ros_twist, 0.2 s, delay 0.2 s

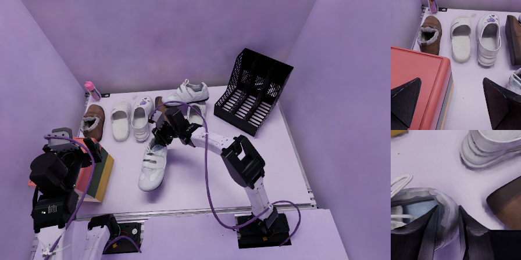R 371 127 109, 25 83 -50, 92 -36 -14, 24. L 244 334 312, 96 13 -24, 13 -99 -1, 82. Camera -100 -49 924, 53 0 -85, -5 -100 -3

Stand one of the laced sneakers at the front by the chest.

right_twist: {linear: {x: -0.025, y: 0.030, z: -0.055}, angular: {x: 0.03, y: -0.20, z: 0.15}}
right_gripper: {position: 0.000}
left_twist: {linear: {x: 0.000, y: 0.000, z: 0.000}, angular: {x: 0.00, y: 0.00, z: 0.00}}
left_gripper: {position: 0.082}
